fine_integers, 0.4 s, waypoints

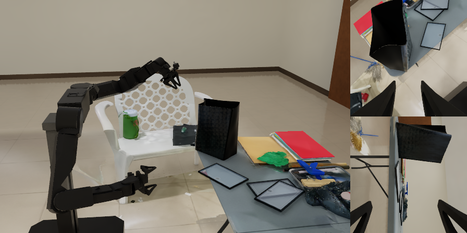R 500 -165 60, 83 56 0, 0 0 100, 99. L 658 216 435, 63 -28 -73, -59 -78 -21, 38. Base. Camera 454 -1725 958, 9 93 -34, 100 -10 0
49999,-16529,5992,8709,16334,16242,9891,65784,21557,43533,26916,-10333,11441,3759,0,0,0

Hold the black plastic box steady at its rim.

50011,-16546,5969,8720,16336,16240,9891,65783,21564,43550,26923,-10346,11417,3820,1960,265,0
